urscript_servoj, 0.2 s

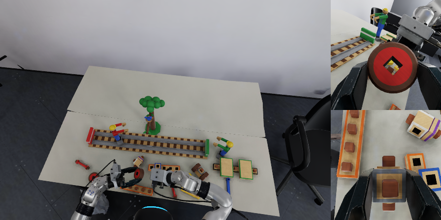R joints -71 -49 57 -23 52 51 22, 243 29 73, 10 67 -74, 99 -6 9, 31. L joints -3 58 6 -20 -67 22 -49, 236 101 148, 35 -94 -2, -88 -34 34, 51. Camera 49 -21 1073, 49 3 -87, 9 -100 1
servoj([-1.2449, -0.8486, 0.9895, -0.4073, 0.9160, 0.8903, 0.3815]) # right
rq_move(158) # right
servoj([-0.0578, 1.0140, 0.1010, -0.3416, -1.1665, 0.3769, -0.8570]) # left
rq_move(96) # left

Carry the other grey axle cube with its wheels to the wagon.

servoj([-1.1455, -0.9171, 0.9429, -0.4786, 0.8977, 0.7613, 0.3445]) # right
rq_move(255) # right
servoj([-0.1003, 0.9368, -0.0107, -0.4085, -1.1042, 0.3772, -0.7467]) # left
rq_move(224) # left
